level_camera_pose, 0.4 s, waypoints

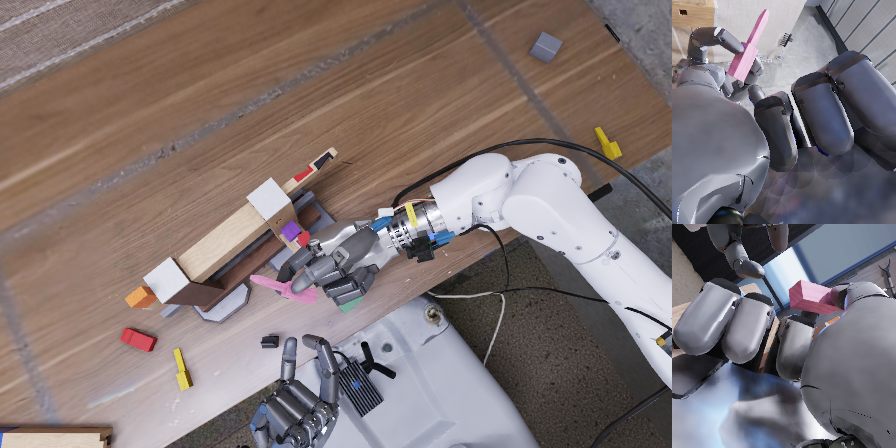R -57 530 31, -64 -50 -59, 50 -85 17, 12, tips -19 -153 231, -16 -170 231, -4 -138 138, 19 -142 130, 32 -145 124. L -48 562 -32, -27 -7 96, 58 -81 10, 28, tips -48 148 228, -46 183 229, -18 138 131, 4 142 127, 22 144 123. Camera 768, 0 98 21, 100 0 0
R486633258436450441550415517012t500500500i500500500m500500500r500500500l500500500 L488641242473493596558419510028t500500500i500500500m500500500r500500500l500500500

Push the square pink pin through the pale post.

R486633258436450442550415518000 L491636253472495596556418512030
